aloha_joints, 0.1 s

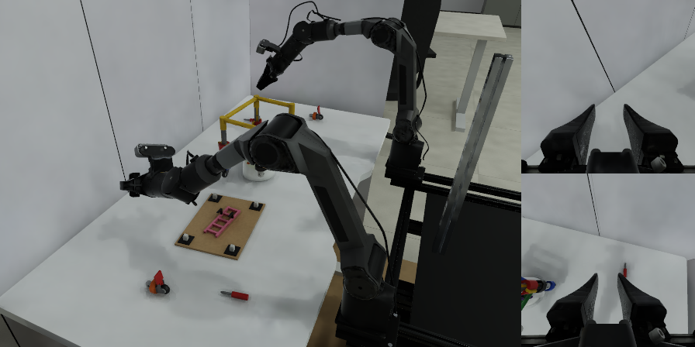R joints -7 104 -87 23 44 -38, 483 -321 174, 60 19 -78, 29 -96 -1, 31. L joints 0 118 -74 58 -25 -24, 559 233 95, 83 -35 -43, -50 -80 -32, 46. Camera -31 842 643, 34 -77 -55, -91 -41 0
[0.000, 2.059, -1.298, 1.013, -0.428, -0.424, 0.47, -0.125, 1.815, -1.513, 0.406, 0.762, -0.655, 0.31]

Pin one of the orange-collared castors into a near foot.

[0.032, 2.038, -1.297, 0.926, -0.295, -0.373, 0.48, -0.172, 1.877, -1.435, 0.475, 0.645, -0.754, 0.32]
